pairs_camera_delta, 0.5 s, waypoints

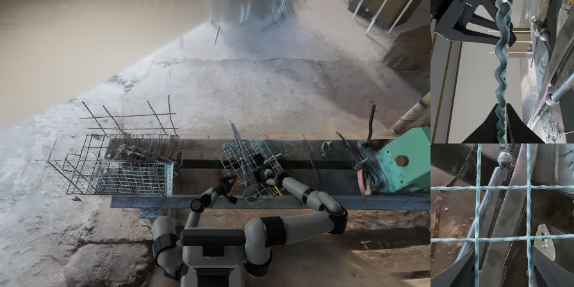R 225 153 1235, -27 -2 96, 89 -39 25, 44. L 106 181 1210, 79 -51 35, -2 55 83, 5. Camera 1231, 1 -54 -84

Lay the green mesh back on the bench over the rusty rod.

R: position x=-2 y=+2 z=+1 rotation rx=-0.3 ry=-0.2 rz=+0.3 grip=-44 | L: position x=+1 y=+0 z=-1 rotation rx=+0.5 ry=+0.1 rz=+0.1 grip=+49
